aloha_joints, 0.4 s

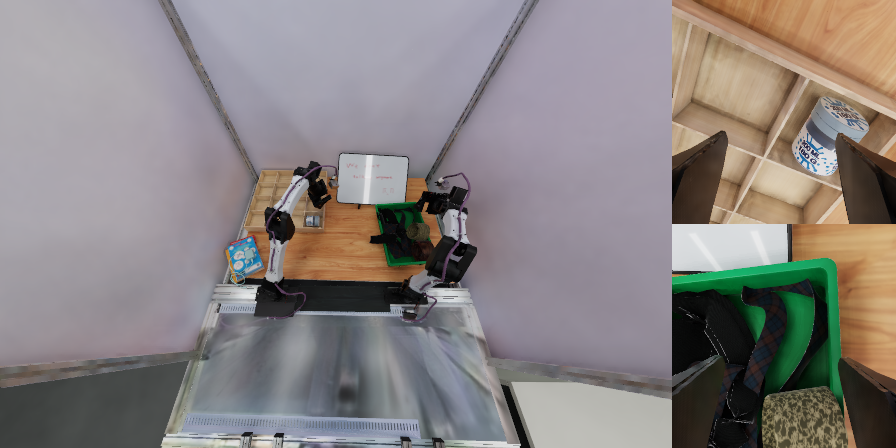R joints -26 91 72 -25 -31 -10, 406 -412 174, 78 19 -60, 6 -97 -23, 82. L joints -20 132 133 -73 13 46, 462 128 131, 21 -32 -93, -91 -40 -6, 72. Camera -166 13 953, 51 2 -86, 2 -100 -1
[-0.341, 2.309, 2.327, -1.278, 0.223, 0.796, 0.80, -0.451, 1.586, 1.250, -0.439, -0.547, -0.175, 0.91]

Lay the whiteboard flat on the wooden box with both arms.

[-0.290, 2.160, 2.065, -0.777, 0.428, 0.478, 0.80, -0.487, 1.797, 1.446, -0.296, -0.744, -0.065, 0.91]
